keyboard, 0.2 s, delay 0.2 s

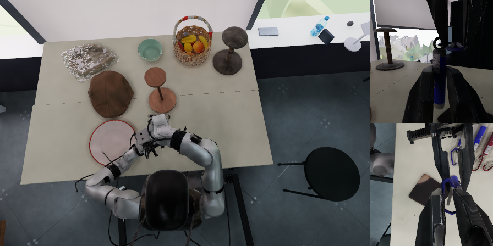R -87 798 185, -6 100 -5, -32 3 95, 12. L -85 836 198, 85 -26 45, 47 1 -88, 12. Camera 989, 1 95 30, 100 -1 0

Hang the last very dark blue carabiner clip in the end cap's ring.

R> d1 w1 x12 L> x12
